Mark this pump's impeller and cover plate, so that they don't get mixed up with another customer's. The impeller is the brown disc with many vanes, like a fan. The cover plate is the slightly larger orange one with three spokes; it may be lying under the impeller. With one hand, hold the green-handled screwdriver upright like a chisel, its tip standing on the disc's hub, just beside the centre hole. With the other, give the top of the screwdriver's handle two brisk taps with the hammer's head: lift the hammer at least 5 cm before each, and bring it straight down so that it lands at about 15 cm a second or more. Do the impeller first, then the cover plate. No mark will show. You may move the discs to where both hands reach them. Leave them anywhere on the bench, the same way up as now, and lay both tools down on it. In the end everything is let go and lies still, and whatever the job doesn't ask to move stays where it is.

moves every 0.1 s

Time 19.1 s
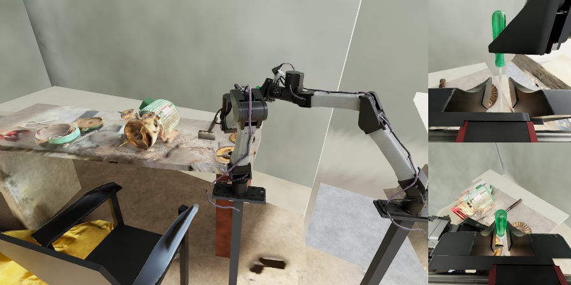C530 R546597534429500571566536566022 L548612523566495575575501434042

R501498500 L480505481498499500500
R501498500 L470505482498495499500
R501498501 L464506487497491499500
R501498500 L464508500495487498500
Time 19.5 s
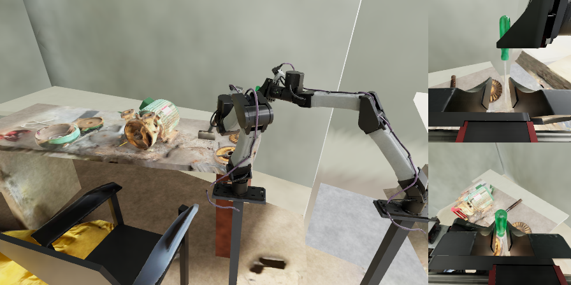C530 R546597534429500571566536566022 L538611519560494579580505440042

R501498500 L462508508495484497500
R501498500 L461510517492482496500
R501498500 L458511524491480496500
R501498500 L458511533488481497500
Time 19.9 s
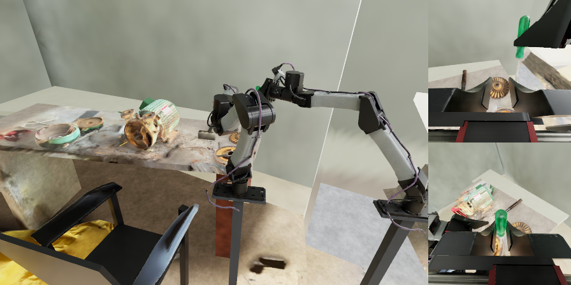C530 R546598534429501571566536566022 L530610522550494587587504450042

R501498500 L458511539487482497500
R501497500 L460515542484484498500
R501495500 L462521542481485498500
R500497506505500499490 L464526541479486499500
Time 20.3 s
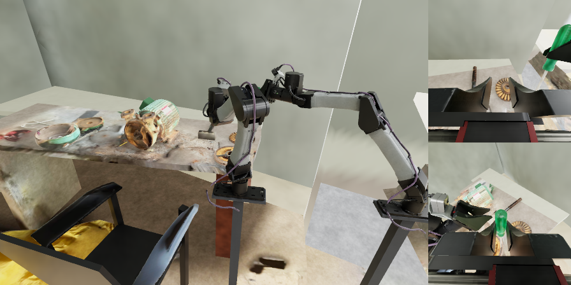C530 R546599533429502571567536565022 L520610535539502592592500461042

R498499511510501498490 L466529539478487500500
R497502515513501496490 L468534537476488501500
R495505518516501494490 L470538535475489501500
R496503520518502494490 L472543533473490502500
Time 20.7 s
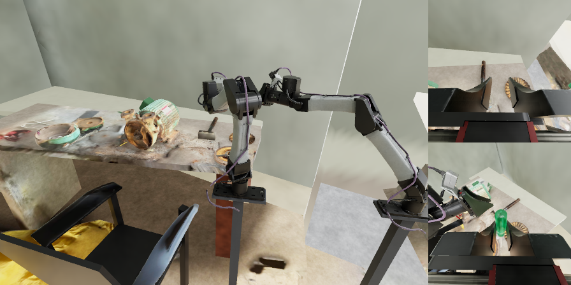C530 R545604536429501571568529568022 L511613549529518594596498471042

R496496520520502495490 L474546530471490503500
R498490520521502495490 L475550526469491505500
R499487521522502495490 L477553522468492506500
R500488522522502495490 L479556515466494508500
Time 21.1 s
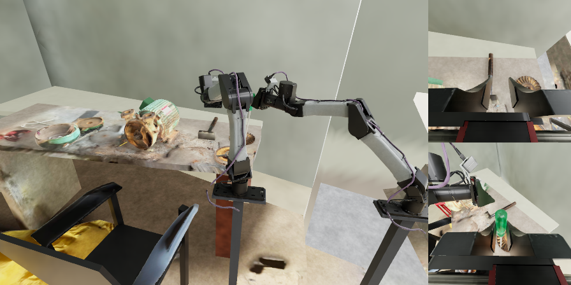C530 R543608540429495571569515571022 L504621561520539590598498478042

R501490523522502495490 L480559508465495508500
R502491518517502496490 L483559500464497509500
R503489512512501498490 L485559494464499509500
R503485507509500499490 L489559490465500508500
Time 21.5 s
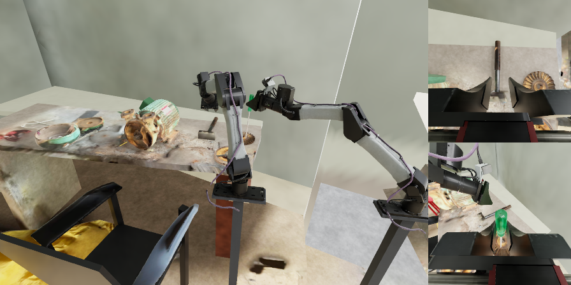C530 R542610544430492571571504570022 L498631567513562577598503481042

R502480504508500501490 L492556487468500506500
R502480504508500501490 L495551485472500504500
R503482505507500501490 L496545485476499503500
R502483504507500501490 L497538487480499502500
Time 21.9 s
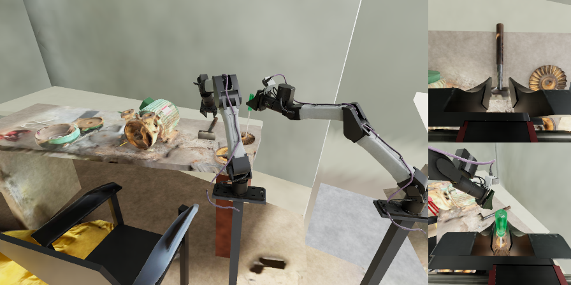C530 R542609544430491571571503570022 L496641567510576564598505479042

R502483504506500502490 L498534489483499501500
R502483504506500502490 L499531490485499501500
R502484504506500501490 L499530491486499501500
R502484504506500501490 L500529491486500500500
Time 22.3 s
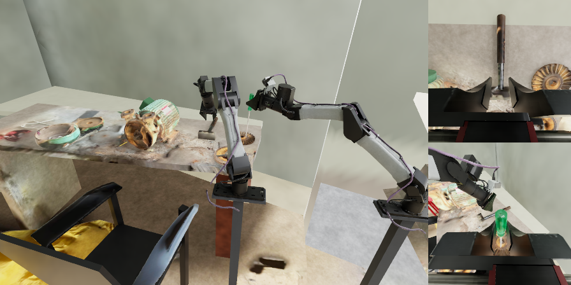C530 R542609544430491571571503570022 L496645568508581559598506479042

R502484504506500501490 L500529492486500500500
R502484504506500501490 L500528491487499500500
R502484504506500501490 L501525489488499500500
R502484504506500501490 L501523488489499499500
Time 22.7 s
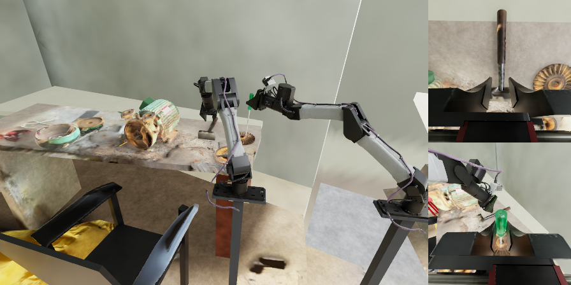C530 R543607545430489571571502570022 L496647568507583555598506479042

R502487504505500501490 L500520490491499499500
R502494503503500501490 L500520490491499499500
R501501502 L500520490491499499500
R499505501 L501520490491500499500
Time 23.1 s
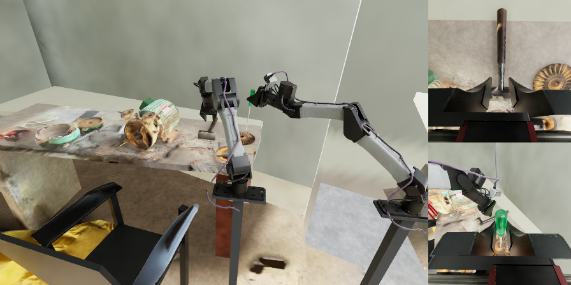C530 R543603545431485571571501570022 L495647568507583555598506479042

R499505500 L501520490492500499500
R499506500 L501520490492500498500
R499505500 L501520490492499498500
R499505500 L501520490491499498500
R499505500 L501520490491499498500
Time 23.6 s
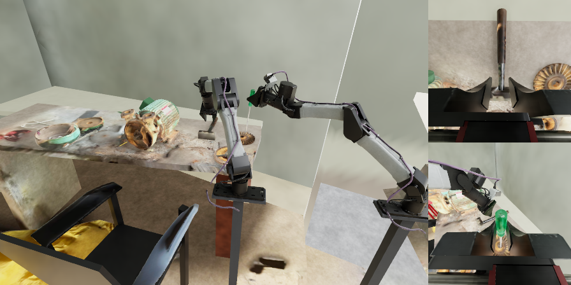C530 R543603546431485571571501570022 L495647568507583555597506479042

R499505500 L501520490492499498500
R499505500 L501521490492499498500
R499505500 L501521490492499498500
R499504500 L501521490492499498500
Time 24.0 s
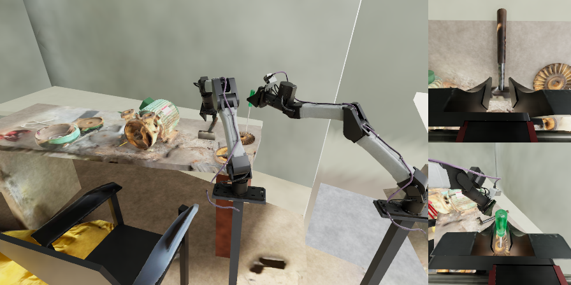C530 R543604546431486571571501570022 L495647568507584555597506479042

R499503500 L501521490492499498500
L501519491492499498500
L500514492493499499500
L500506495496499500500
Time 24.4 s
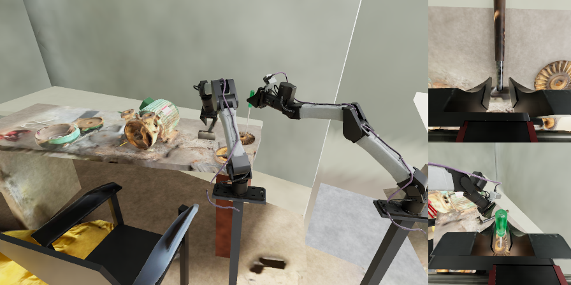C530 R543605546431486571571501570022 L496653566508587549598503478042

L499498499
L499496500
L499496501
L499496501
L499495501
